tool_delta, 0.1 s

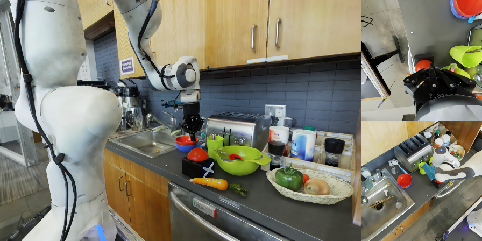R 47 232 753, 4 100 -1, 81 -3 59, 1. Camera 382, -1 19 98, 100 4 0

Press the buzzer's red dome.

R466486489503503498499
